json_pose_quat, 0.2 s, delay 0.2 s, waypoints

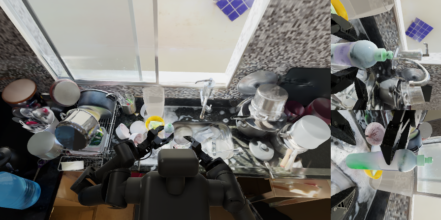R 360 -38 262, 67 66 -34, 70 -71 0, 95. L 399 11 333, 69 -64 -34, -68 -73 0, 59. Camera -119 48 1413, 53 -1 -85, 2 -100 2
{"right": {"position": [0.360, -0.038, 0.262], "rotation": [0.221, -0.757, -0.311, -0.530], "gripper": 0.095}, "left": {"position": [0.399, 0.011, 0.333], "rotation": [0.207, 0.763, -0.300, 0.534], "gripper": 0.059}}

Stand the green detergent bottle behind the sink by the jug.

{"right": {"position": [0.360, -0.038, 0.263], "rotation": [0.221, -0.757, -0.312, -0.530]}, "left": {"position": [0.404, 0.004, 0.331], "rotation": [0.206, 0.763, -0.296, 0.536], "gripper": 0.019}}
